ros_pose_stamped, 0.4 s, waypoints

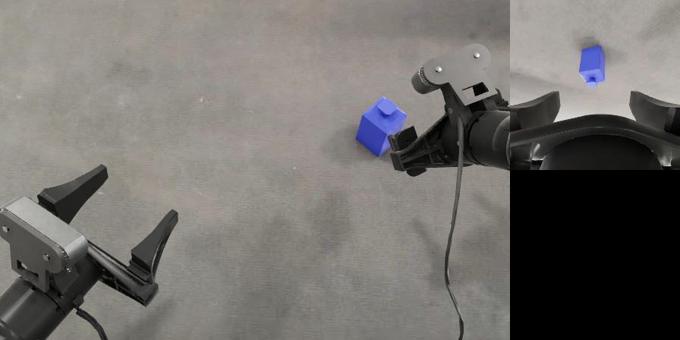R 404 -199 164, 53 24 -82, -48 88 -5, 86. L 264 137 228, 85 -51 -14, 52 85 2, 86. Camera 1 1 803, 47 2 -88, 4 -100 0
right_pose: {position: {x: 0.4040, y: -0.1988, z: 0.1642}, orientation: {x: -0.242, y: 0.922, z: 0.051, w: 0.299}}
right_gripper: {position: 0.0858}
left_pose: {position: {x: 0.2643, y: 0.1372, z: 0.2283}, orientation: {x: 0.211, y: 0.725, z: -0.168, w: 0.634}}
left_gripper: {position: 0.0858}

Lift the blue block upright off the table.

right_pose: {position: {x: 0.4750, y: -0.1650, z: 0.1690}, orientation: {x: -0.365, y: 0.882, z: 0.108, w: 0.277}}
left_pose: {position: {x: 0.2634, y: 0.0789, z: 0.2670}, orientation: {x: 0.244, y: 0.664, z: -0.238, w: 0.665}}
